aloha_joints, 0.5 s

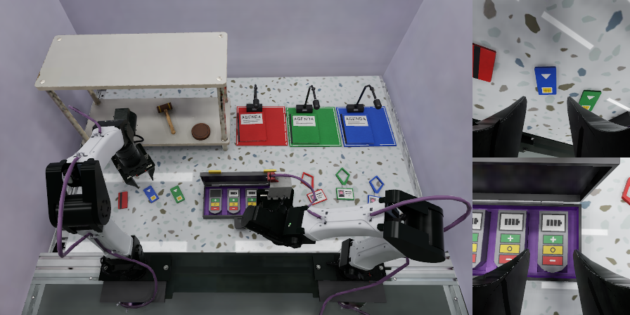R joints 75 79 33 -18 54 59, 183 -92 62, 85 4 -53, 3 -100 -2, 49. L joints 3 94 62 -55 -2 -31, 259 309 61, 4 5 -100, 57 -82 -1, 49. Camera -176 -5 964, 49 2 -87, 0 -100 -2
[0.056, 1.640, 1.078, -0.963, -0.042, -0.545, 0.57, 1.316, 1.372, 0.578, -0.315, 0.943, 1.035, 0.56]

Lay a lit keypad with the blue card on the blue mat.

[0.056, 1.640, 1.078, -0.963, -0.042, -0.545, 0.57, 1.359, 1.416, 0.581, -0.329, 1.049, 1.097, 0.58]
